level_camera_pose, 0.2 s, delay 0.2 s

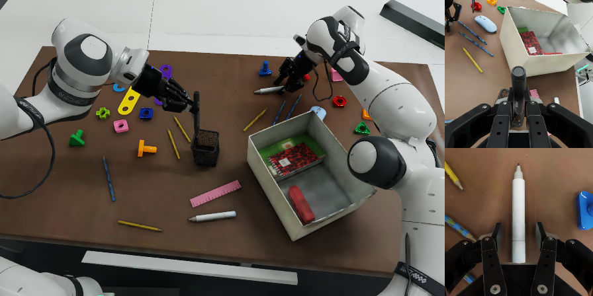R 194 833 754, -56 82 -10, -17 1 99, 47. L -90 620 493, 77 62 -14, 9 -32 -94, 15. Camera 847, -2 86 51, 100 2 0
R548708439444582490483501599047 L477655373577562486509468406015

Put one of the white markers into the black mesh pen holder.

L481657376579559484500474404000
